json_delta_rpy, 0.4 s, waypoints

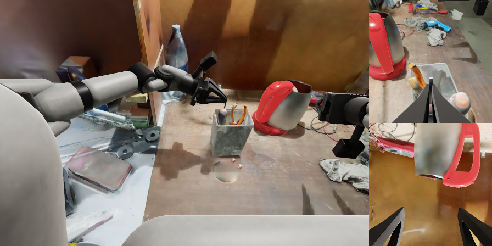R 431 -326 258, 82 -17 -54, 17 98 -6, 62. L 502 -57 221, -18 -93 -33, -98 16 8, 3. Base. Camera 66 61 567, 70 0 -72, 0 -100 0

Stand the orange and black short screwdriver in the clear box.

{"right": {"position": {"x": 0.1, "y": 0.0, "z": 0.1}, "rotation": {"roll": 0.0, "pitch": -0.1, "yaw": -0.1}, "grip": 0.70}, "left": {"position": {"x": 0.1, "y": -0.4, "z": -18.0}, "rotation": {"roll": 0.0, "pitch": -0.4, "yaw": -0.1}, "grip": 0.00}}
